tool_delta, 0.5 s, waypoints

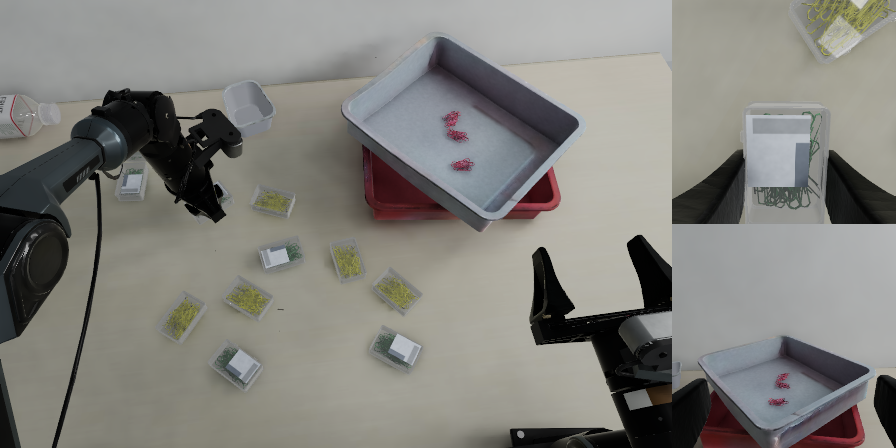R 268 462 223, -14 -3 99, 99 0 14, 100. L -200 667 417, 13 99 8, 63 -2 -78, 42. Camera 721, 1 87 49, 100 -1 0

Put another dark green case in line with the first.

R500500500 L502497491501500501458
